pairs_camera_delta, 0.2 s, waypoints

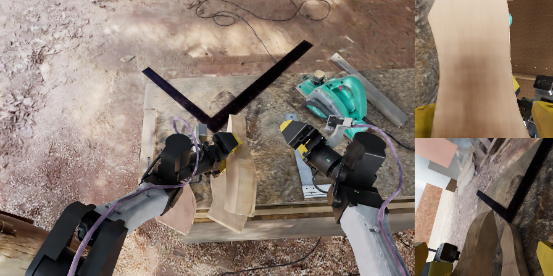R 214 -10 676, -51 -56 66, 56 36 74, 94. L 70 34 717, 87 -27 41, 19 -59 -78, 77. Camera 814, 0 -48 -88

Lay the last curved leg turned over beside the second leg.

R: position x=+55 y=+41 z=+11 rotation rx=-8.6 ry=+18.4 rz=-13.3 grip=+1 | L: position x=+35 y=-7 z=+0 rotation rx=+2.2 ry=-18.2 rz=+4.9 grip=-41
